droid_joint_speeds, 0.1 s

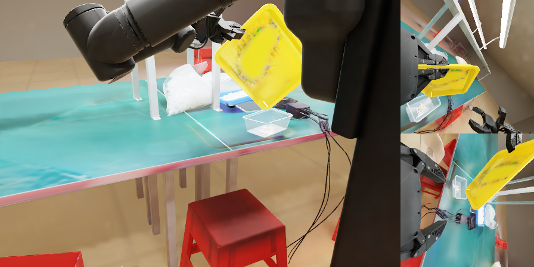R joints 63 -8 -45 -160 -30 42 30, 263 -320 213, 77 25 -58, 29 -96 -4, 108. L joints -34 58 -46 -130 23 9 -16, 436 -15 377, 42 -90 -12, -75 -27 -60, 11. Camera -486 532 448, 85 -37 -38, -40 -92 0

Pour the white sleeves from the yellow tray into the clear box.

[0.00, 0.00, 0.00, 0.00, 0.00, 0.00, 0.00, 0.00, 0.35, 0.26, -0.04, -0.10, -0.39, -0.52, 0.35, 1.00]
